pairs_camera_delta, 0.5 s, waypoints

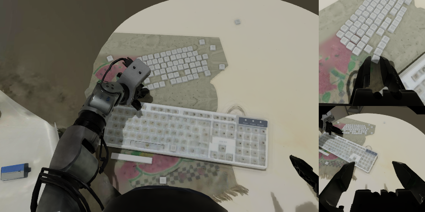R 295 88 514, -29 -45 85, 94 -30 16, 82. L -43 -48 763, 49 -15 86, 70 66 -28, 18. Camera 699, 0 -38 -92

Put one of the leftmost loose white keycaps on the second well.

R: position x=+0 y=+0 z=+0 | L: position x=-5 y=-5 z=-28 rotation rx=-0.8 ry=-0.4 rz=+0.1 grip=-10
